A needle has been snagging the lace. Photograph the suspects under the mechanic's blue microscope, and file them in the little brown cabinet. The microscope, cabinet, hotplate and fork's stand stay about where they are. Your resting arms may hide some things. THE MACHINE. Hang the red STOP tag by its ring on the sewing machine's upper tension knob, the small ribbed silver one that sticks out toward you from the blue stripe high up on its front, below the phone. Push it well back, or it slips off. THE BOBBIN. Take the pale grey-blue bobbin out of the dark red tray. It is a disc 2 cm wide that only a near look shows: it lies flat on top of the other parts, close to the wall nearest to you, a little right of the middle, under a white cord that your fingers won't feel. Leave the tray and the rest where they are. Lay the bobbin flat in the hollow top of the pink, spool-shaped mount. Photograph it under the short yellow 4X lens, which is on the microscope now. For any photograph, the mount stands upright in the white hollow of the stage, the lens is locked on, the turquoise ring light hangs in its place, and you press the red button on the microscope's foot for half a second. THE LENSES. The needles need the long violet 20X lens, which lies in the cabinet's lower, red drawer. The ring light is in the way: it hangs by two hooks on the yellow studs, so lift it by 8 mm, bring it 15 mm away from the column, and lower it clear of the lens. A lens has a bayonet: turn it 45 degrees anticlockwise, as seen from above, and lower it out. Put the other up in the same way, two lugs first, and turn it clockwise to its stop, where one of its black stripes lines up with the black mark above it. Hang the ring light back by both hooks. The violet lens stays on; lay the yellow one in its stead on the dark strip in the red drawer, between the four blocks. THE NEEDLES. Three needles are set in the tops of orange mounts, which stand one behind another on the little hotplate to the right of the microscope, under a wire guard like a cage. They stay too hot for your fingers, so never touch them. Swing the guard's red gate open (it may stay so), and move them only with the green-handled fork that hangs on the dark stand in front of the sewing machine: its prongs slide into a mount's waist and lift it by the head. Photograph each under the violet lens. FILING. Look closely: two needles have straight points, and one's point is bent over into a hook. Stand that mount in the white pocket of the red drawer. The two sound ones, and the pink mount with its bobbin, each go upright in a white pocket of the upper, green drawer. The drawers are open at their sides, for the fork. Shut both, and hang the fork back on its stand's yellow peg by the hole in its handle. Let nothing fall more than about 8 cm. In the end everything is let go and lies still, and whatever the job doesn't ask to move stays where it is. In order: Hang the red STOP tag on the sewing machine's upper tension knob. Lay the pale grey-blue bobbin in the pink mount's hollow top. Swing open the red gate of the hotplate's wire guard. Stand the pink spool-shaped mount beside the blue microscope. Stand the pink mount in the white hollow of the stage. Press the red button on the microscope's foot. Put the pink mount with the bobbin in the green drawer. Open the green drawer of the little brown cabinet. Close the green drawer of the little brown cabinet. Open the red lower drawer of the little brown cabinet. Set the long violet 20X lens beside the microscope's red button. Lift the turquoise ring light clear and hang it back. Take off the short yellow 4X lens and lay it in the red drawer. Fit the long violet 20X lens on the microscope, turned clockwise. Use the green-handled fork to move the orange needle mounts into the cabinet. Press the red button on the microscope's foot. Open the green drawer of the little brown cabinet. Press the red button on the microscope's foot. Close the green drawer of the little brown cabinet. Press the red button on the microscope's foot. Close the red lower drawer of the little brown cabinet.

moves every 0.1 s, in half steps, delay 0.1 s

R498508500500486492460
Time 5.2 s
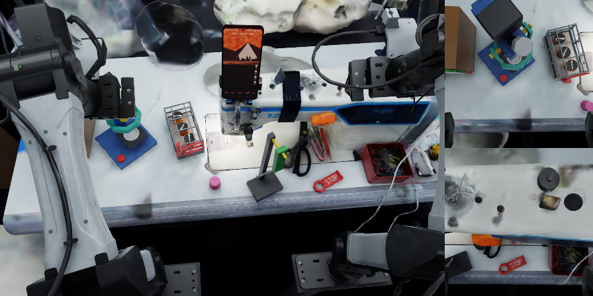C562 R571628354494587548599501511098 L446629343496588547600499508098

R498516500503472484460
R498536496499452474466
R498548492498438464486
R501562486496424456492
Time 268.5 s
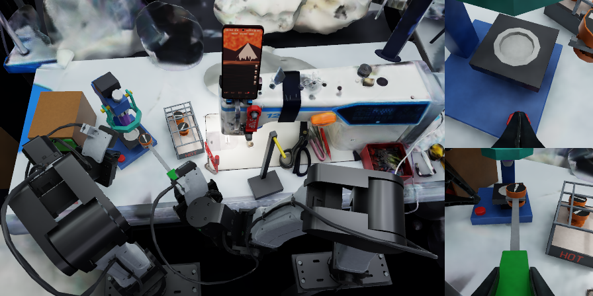C562 R474682330441531574578499563022 L435692350534564569590500456000

R461492520502490506490
R472492507502490506490
R476490505502492506490
R476490503504494506490
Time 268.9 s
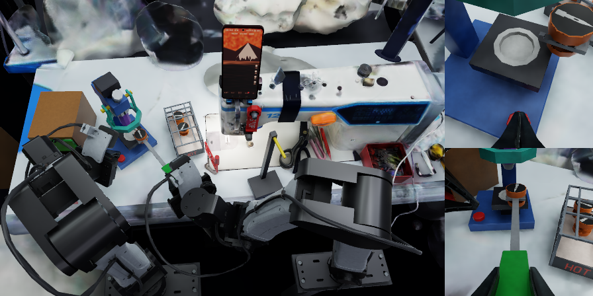C562 R471682332440531574577499563022 L435692350534564569590500456000

R478490505504494506490
R478490505502494506490
R478490505502494506490
R482490503502494506490
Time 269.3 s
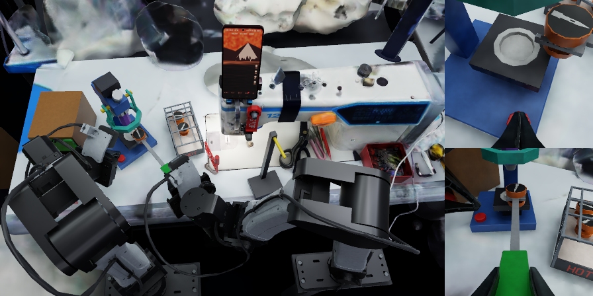C562 R470682333439530573577499564022 L435692350534564569590500456000

R488494501
R494498500
hold
hold
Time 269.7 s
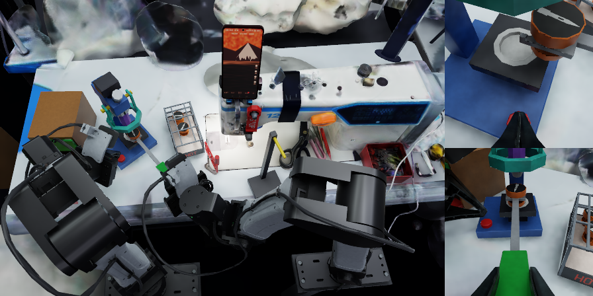C562 R468681333437528572575500566022 L435692350534564569590500456000

hold
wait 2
R496504508
R489506514
R491506514
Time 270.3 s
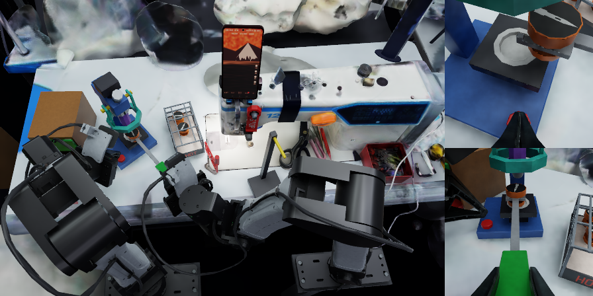C562 R468681334437528572575500566022 L435692350534564569590500456000

R496504506
hold
hold
R494502504
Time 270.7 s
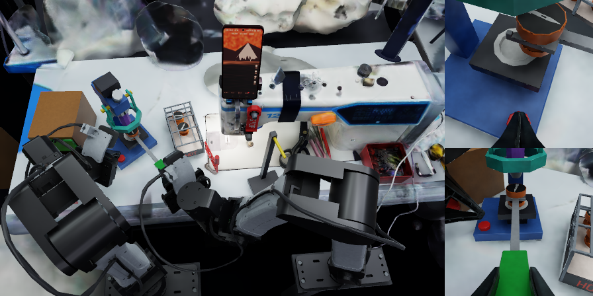C562 R467682335437528572575500566022 L435692350534564569590500456000

R487506511
R489506512
R494502508
hold
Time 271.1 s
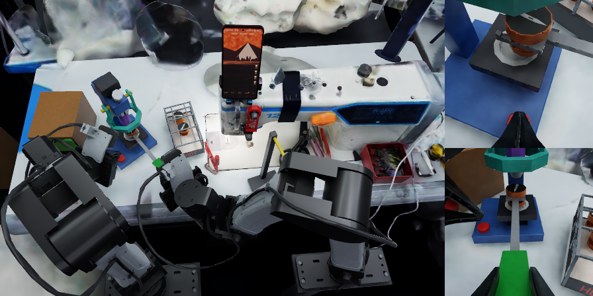C562 R466683336437528572575500566022 L435692350534564569590500456000

hold
R494500506502500500490
R487504511
R489504512
R496504506
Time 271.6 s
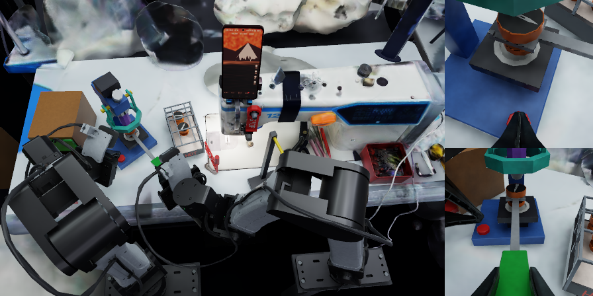C562 R464683338437528572575500566022 L435692350534564569590500456000

hold
hold
hold
hold
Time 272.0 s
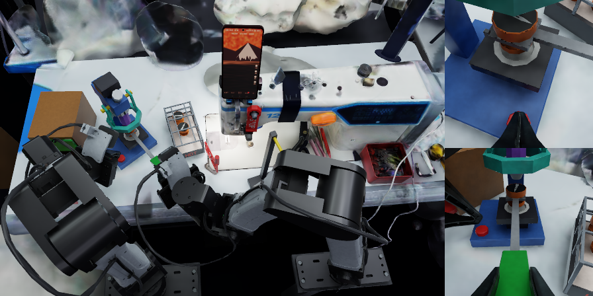C562 R464683338437527572575500566022 L435692350534564569590500456000

hold
R500504500
R500510500
R500510500
R502508500
R502502498
hold
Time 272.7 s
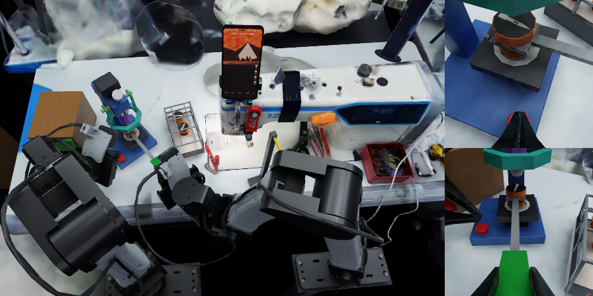C562 R464684338437528572575500566022 L435692350534564569590500456000

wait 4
R504502500500502498490
R504502500
R504502500
R504502500
R504502500
R504502500
R504502500
hold
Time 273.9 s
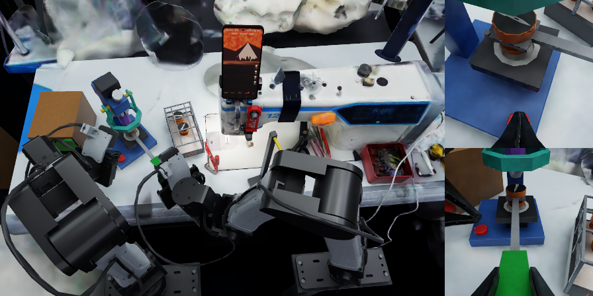C562 R464684338437527573576500565022 L435692350534564569590500456000

hold
hold
hold
hold
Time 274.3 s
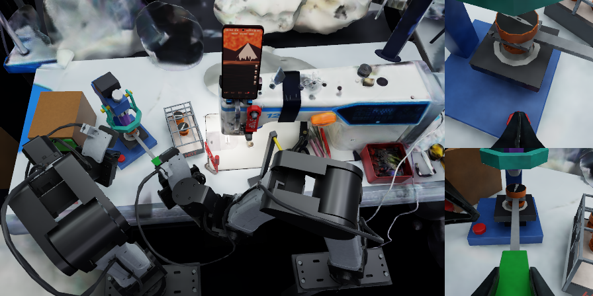C562 R464685338438528573576499565022 L435692350534564569590500456000

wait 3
R496498498
R494496496500498500490
R496496496
R496496496
R496496496
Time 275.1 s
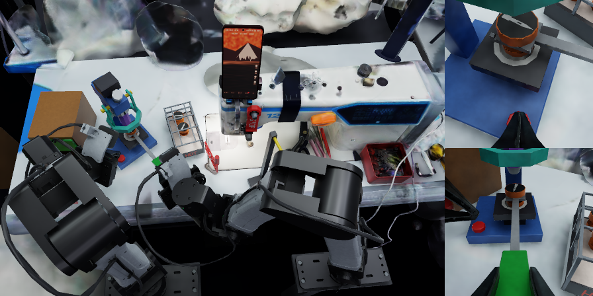C562 R465685338438529573576499565022 L435692350534564569590500456000

R496496496
R496496498
R496496496
R496494496
R496496498
R496494498
R496494500
R496494500
R496494500
R496494500
R498502502
R498508502
R498508502
R498508502
R498510502
R500510502
R500510502
R500510502
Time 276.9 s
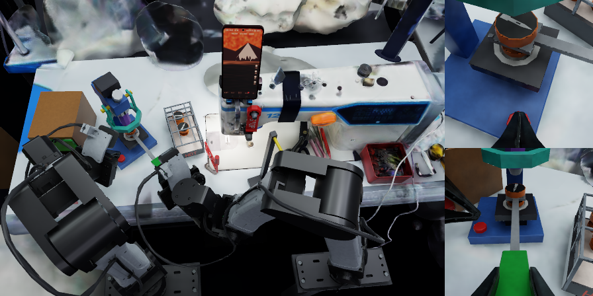C562 R464685338438528573576499565022 L435692350534564569590500456000

R500512502
R500514502
R502512502
R502506500
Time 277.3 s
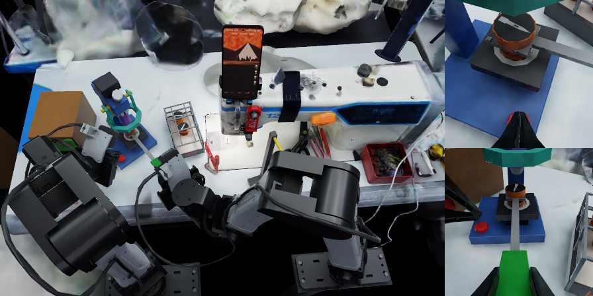C562 R464685338437528573575499566022 L435692350534564569590500456000

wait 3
R500504498
R500506496
R500506496
R502504498
R502504498
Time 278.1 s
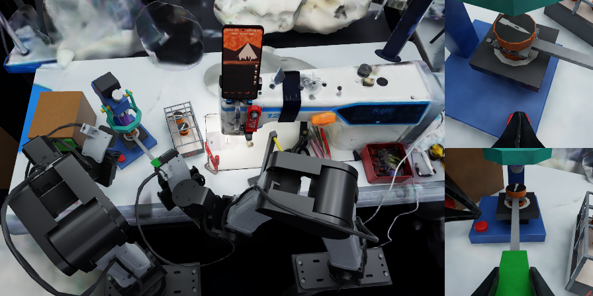C562 R464686338437528573575499566022 L435692350534564569590500456000

R502504498
R502504498
R502504498
R502504498
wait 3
L496506504502500502500
L494510508504500504500
L494520506
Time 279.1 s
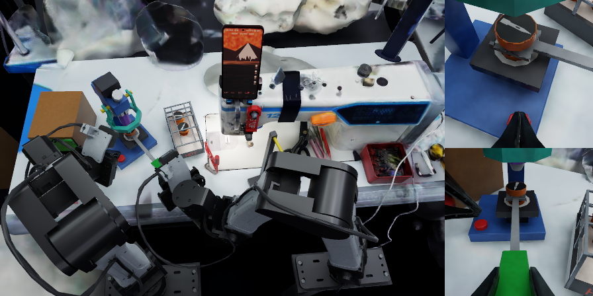C562 R464686338437528573575499566022 L435692350534564569590501456000

L496530504
L502536498500500500500
L506536494498500498500
L504524496
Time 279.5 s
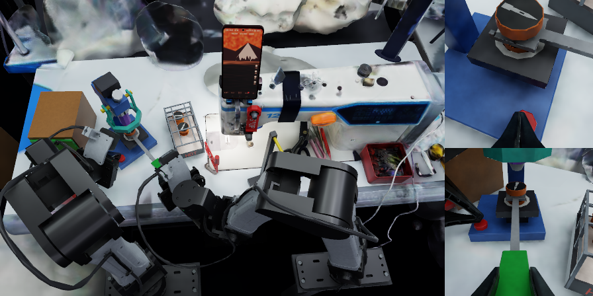C562 R464686338437528573576499566022 L435696350534564569590501456000

L502514496
L502510496
L504510494
L504512494
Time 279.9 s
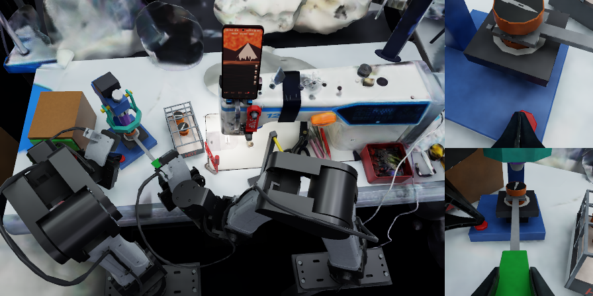C562 R464686338437528573576499566022 L435697351534563570590501456000

L504512494
L504510494
L504510494
L502508494
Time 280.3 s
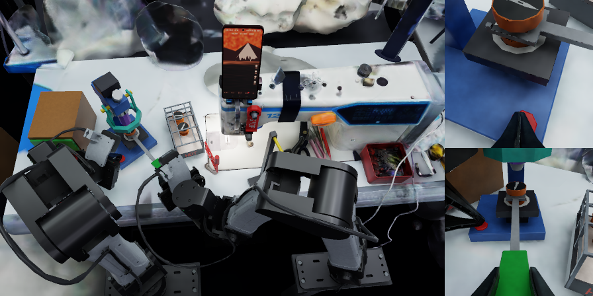C562 R464686338437528573576499566022 L435698351533563570590502456000

L502506494
L504506494
L502506494
L502506494
L502506494
L502506496
L502506496
L502504496
L502504496
L502504496
L502504496
L502504496
L502504496
L502504496
L506484490494500496500
L509466484492502494500
L516444465490504490500
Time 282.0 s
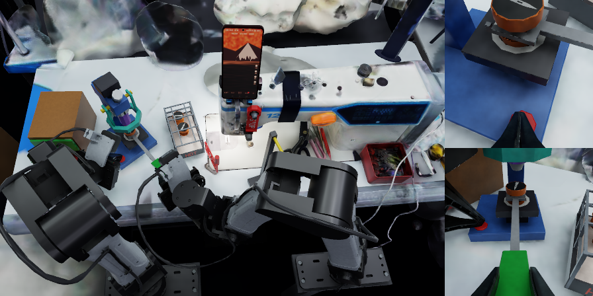C562 R464686338437528573576499566022 L436698349535564568590498456000

L518422455494506494500
L505394440502504500500
L491374434510504506500
L451366434512494511500
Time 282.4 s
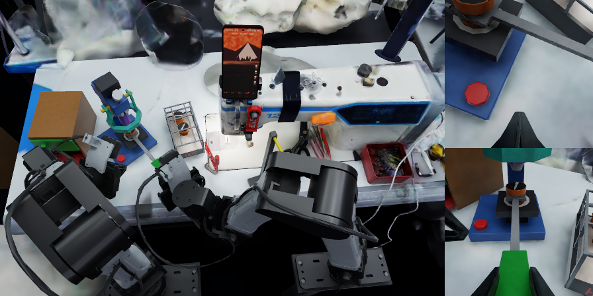C562 R464686338437528573576499566022 L439691339540568561589486457000

L425368436508488510500
L386374447503476514500
L364378451501468518500
L331398470495458526500
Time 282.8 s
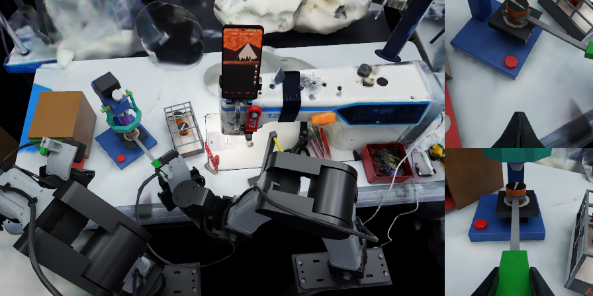C562 R464686338437528573576499566022 L425674328530570565594488469000

L306416487488448533500
L326466542484448533535
L350504587485448529535
L403532603491466522521
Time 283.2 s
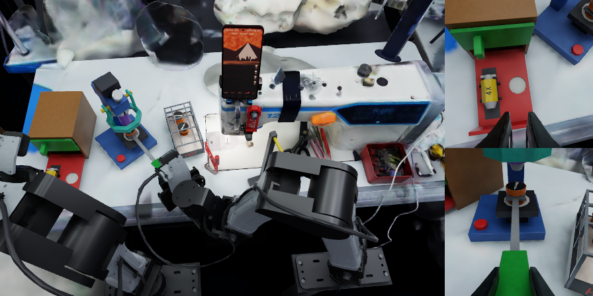C562 R464686338437528573576499566022 L402668327510579561599494492024

L433532603499480518500
L446510576507486520500
L457496560511492519500
L462480542513494519500
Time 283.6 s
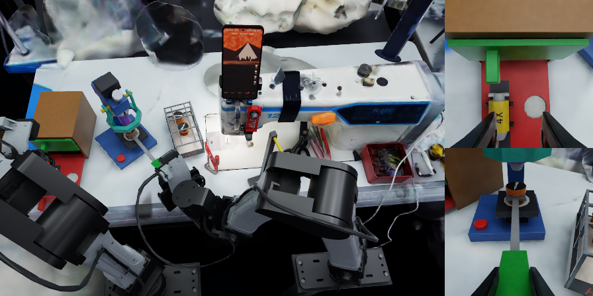C562 R464686338437528573576499566022 L398680338506585552600492501034

L464472536515496519500
L467464530517498519500
L469462529517498519500
L469462529517500517500
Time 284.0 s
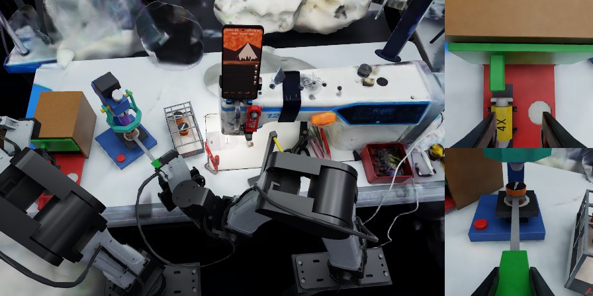C562 R464686338437528573576499566022 L397682339505586551600492502034

L471462529517500517500
L473462527515500517500
L477464523513500515500
L483466519512502511500
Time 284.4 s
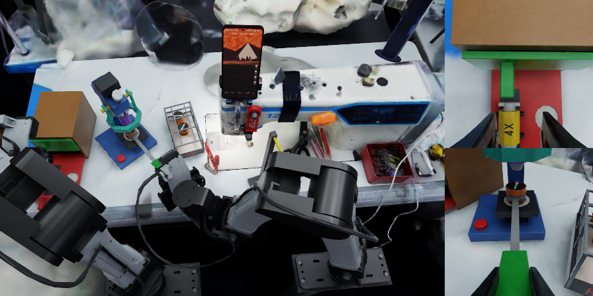C562 R464686338437528573576499566022 L395681341502584553600496503034

L489470516510502508500
L494476510508502506500
L500488504
hold
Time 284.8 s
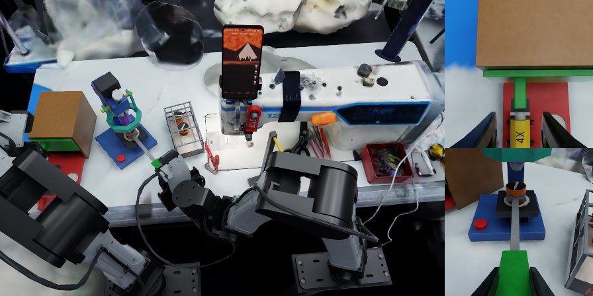C562 R464686338437528573576499566022 L393677343498582557600500502034

L502502500
L502504498
L502504498
L502504498
L502504498
L502504498
L502504498
L502504498
L502504498
L498508506500498500500
L491514514502498502500
L493528520
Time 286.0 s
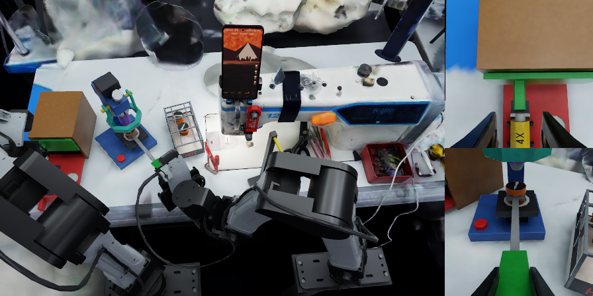C562 R464686338437528573576499566022 L393676343498581558600501502034

L493542524
L499554518496498496500
L505558512494498492500
L502546504494496494495
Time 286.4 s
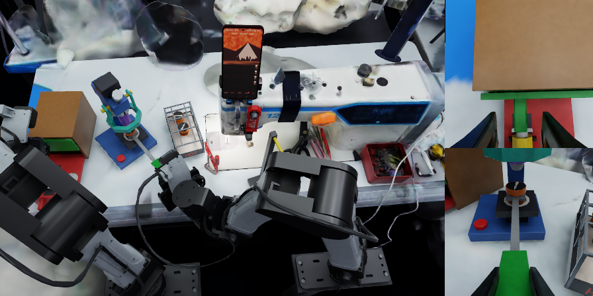C562 R464686338437528573576499566022 L393680347499580559600502500034

L500534498494496496495
L498526496496496496492
L498526496496496496492
L498526496496496496492
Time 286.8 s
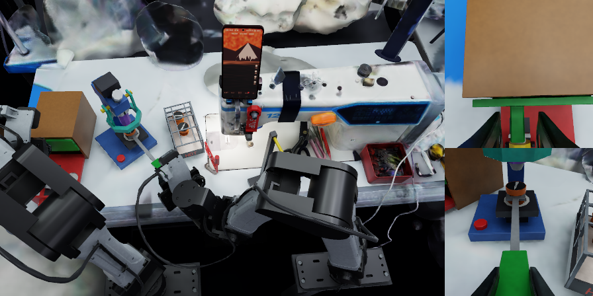C562 R464686338437528573576499566022 L393681348499580559600501500024

L498526494494496496493
L500524494494496496500
L500516494
L498506496
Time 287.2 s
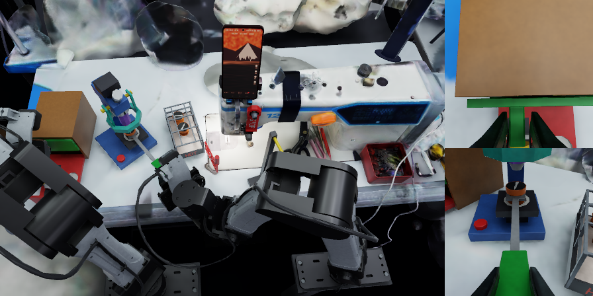C562 R464686338437528573576499566022 L394683348500581558600499501018

L498502498
hold
L498500500500500502495
L500500500500500502495
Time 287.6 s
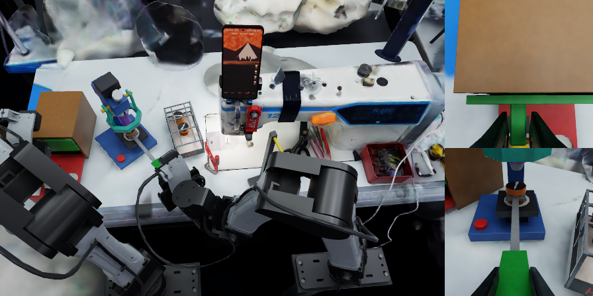C562 R464686338437528573576499566022 L393684347499582558600499502017

hold
hold
hold
hold
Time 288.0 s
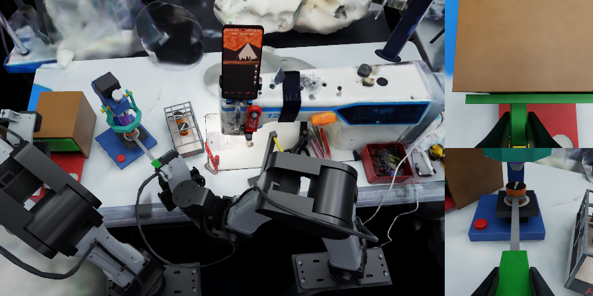C562 R464686338437528573576499566022 L393684347499582557600500502014

L500498500502500500495
L500498500500500500495
L500496500500500500495
L500496500500500500495
L500496500500500500495
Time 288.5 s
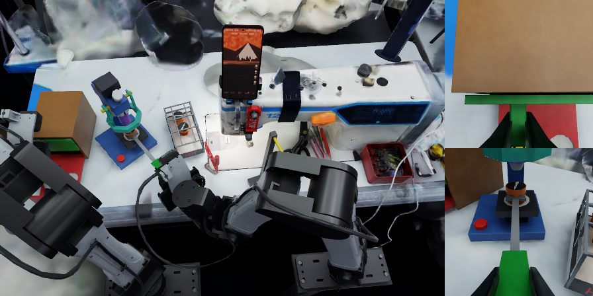C562 R464686338437528573576499566022 L393684347499582557600500502010

L500496500500500500495
L500496500500500500506
hold
hold
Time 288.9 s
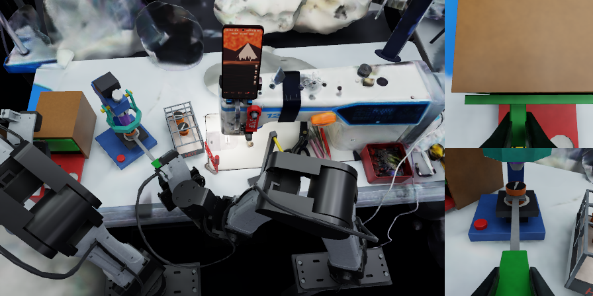C562 R464686338437528573576499566022 L393684347499582557600500502010

hold
L503490486502502500500
L505482472504504502500
L508482454504506502500
L513484441504508500500
L513484431504508500500
